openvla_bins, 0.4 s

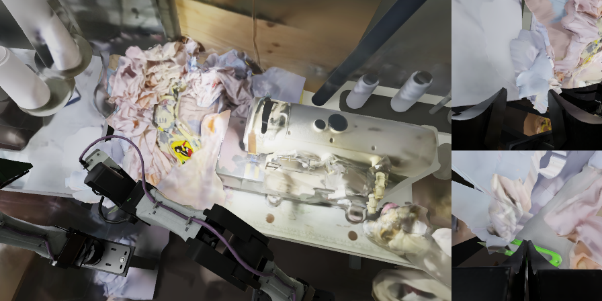R -296 109 843, -54 -13 83, 65 -69 31, 0. L -535 46 785, 52 -50 69, 66 -28 -69, 50. Camera 867, 0 -40 -91

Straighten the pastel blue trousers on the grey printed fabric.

129 129 129 127 129 129 0 128 128 128 128 128 128 148
